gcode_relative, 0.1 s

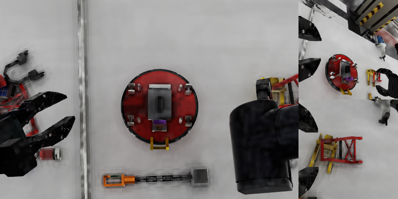R 430 -264 76, 49 -29 -82, -87 -16 -47, 71. L 420 154 211, 51 -64 -57, -84 -26 -47, 36. Camera 203 11 1071, 25 -2 -97, -8 -100 0

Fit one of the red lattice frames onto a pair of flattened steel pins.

T1 G91 G1 X5.9 Y-4.4 Z-9.7 A0.1 B0.0 C0.0 S72.0
T2 G91 G1 X0.0 Y0.0 Z0.0 A0.0 B0.0 C0.0 S36.5
